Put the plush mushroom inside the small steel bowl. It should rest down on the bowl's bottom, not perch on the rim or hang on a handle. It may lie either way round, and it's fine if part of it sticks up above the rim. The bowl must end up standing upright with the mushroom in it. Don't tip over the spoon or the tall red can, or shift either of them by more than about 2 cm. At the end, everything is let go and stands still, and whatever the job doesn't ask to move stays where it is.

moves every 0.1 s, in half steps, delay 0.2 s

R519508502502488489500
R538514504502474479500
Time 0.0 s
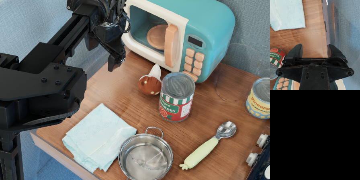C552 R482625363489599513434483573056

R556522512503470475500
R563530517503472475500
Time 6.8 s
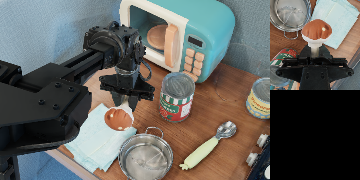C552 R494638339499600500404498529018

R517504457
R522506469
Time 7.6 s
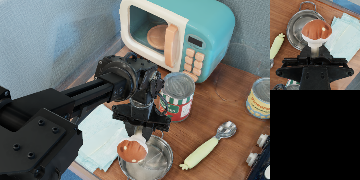C552 R500640328499600501405498530018

R513508483
R513508483
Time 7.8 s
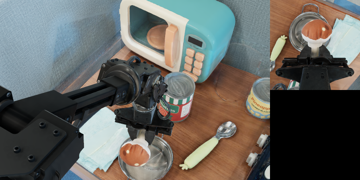C552 R500640326498600501405498530018

R509508486
R507504492
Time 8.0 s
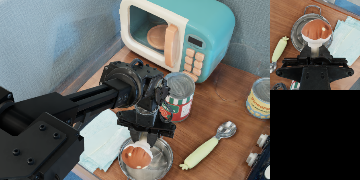C552 R501641325498600501405498530018

R505504495
R503504495
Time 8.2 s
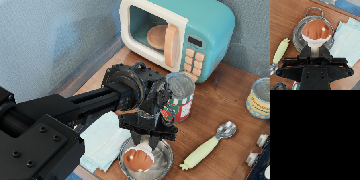C552 R502641325498600501405498531018

R503504495
R501504496
R502502498
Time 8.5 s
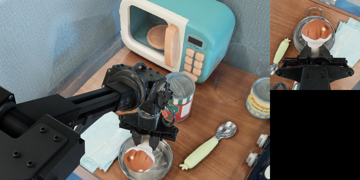C552 R502641325498600501405498530018

hold
hold
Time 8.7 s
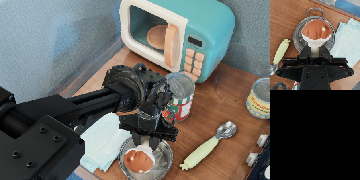C552 R502641324498600501405498530018

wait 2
R503510503
R506520509
R503530505
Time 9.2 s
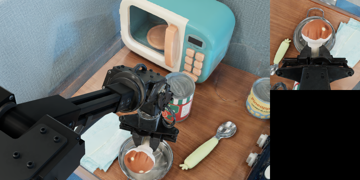C552 R502641325499600502405499530018

R500536502
R500536498
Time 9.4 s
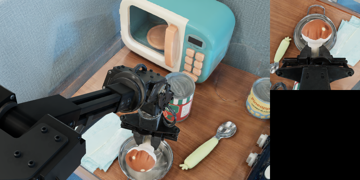C552 R503643326500600504405499530018

R497534497
R497528497
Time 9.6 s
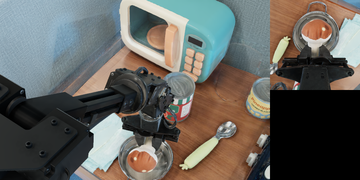C552 R503646326501600504405499530018

R497522497
R499514496498500502518
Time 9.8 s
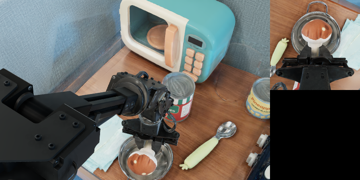C552 R503648326500600504405499530018

R497510497498500502518
R500506498498500502514
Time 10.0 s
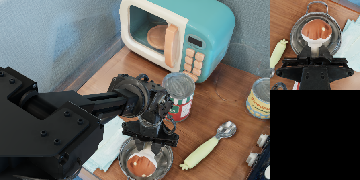C552 R503649326500600504404499530020

R498506498
R498506498
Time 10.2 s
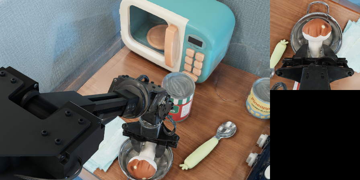C552 R503649326500600504404499529033

R498506498
R498504498
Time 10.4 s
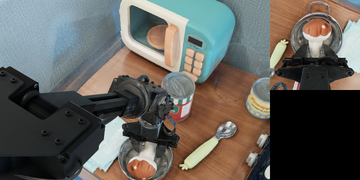C552 R503649326500600503404499529033

R500482500
R500462500
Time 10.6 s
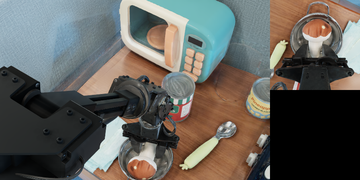C552 R503649326500600503404499529033

R500432500500500500509
R500408500502500498509
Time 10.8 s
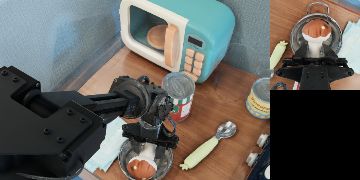C552 R502647324497600500404498529035

R497398495505500495519
R493402485507500494514
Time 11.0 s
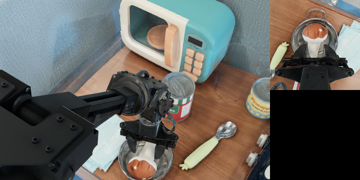C552 R502641324497600499404497529041

R494438491505500495508
R500470500505500495500
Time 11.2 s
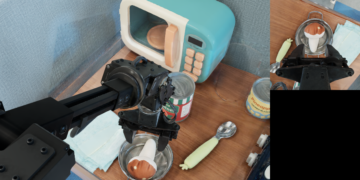C552 R501633322497600500404497529054

R502488502
R500490502
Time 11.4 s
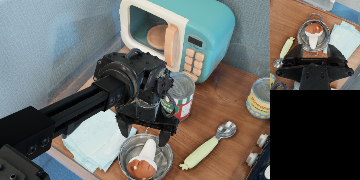C552 R501630322498600502404498529054

R500492500
R500492500
R500494502
R500496502
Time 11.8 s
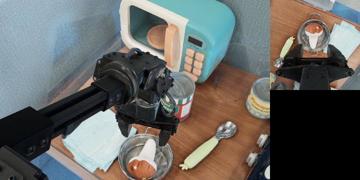C552 R501629322499600502404498529054

hold
hold
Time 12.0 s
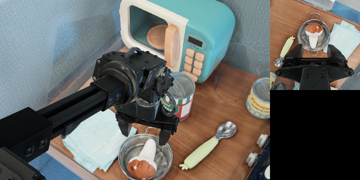C552 R501629322499600502404498529054

hold
hold
